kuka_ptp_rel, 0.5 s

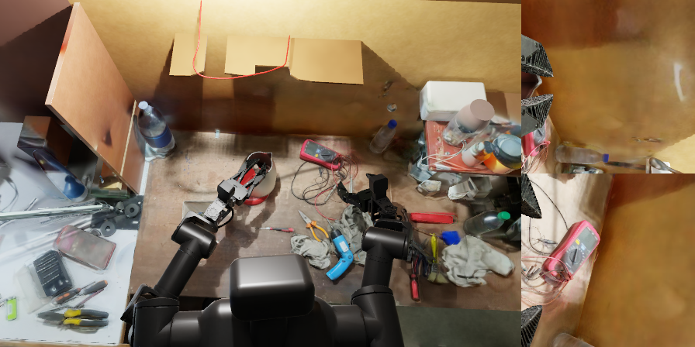R joints 7 -7 -19 -116 10 46 41, 486 -333 182, 79 22 -57, 26 -96 -1, 95. L joints -6 21 -30 -97 17 5 -9, 527 -11 236, 76 -63 -13, -64 -77 0, 22. Camera 39 19 1462, 34 -2 -94, -4 -100 1

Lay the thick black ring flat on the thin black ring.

L: PTP_REL {A1 4.16, A2 4.86, A3 2.69, A4 -12.30, A5 2.88, A6 6.47, A7 1.71}
L: GRIP(24.1)
